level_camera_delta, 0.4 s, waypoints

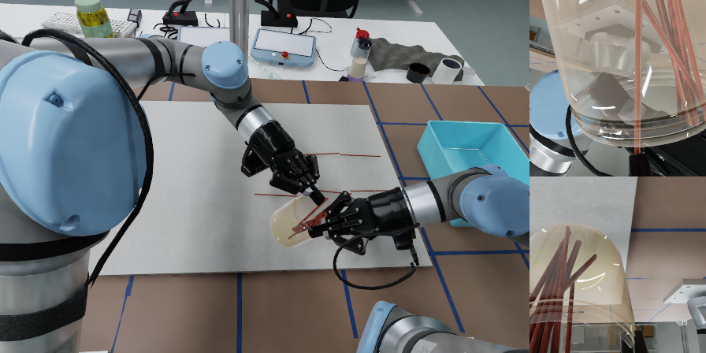R 138 543 293, -86 50 -6, 6 -1 -100, 4. L 138 495 341, 63 23 -75, 71 22 67, 2. Camera 711, 6 79 62, 100 -7 0

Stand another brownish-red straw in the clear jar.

R500500500500500500496 L499504500500500500499
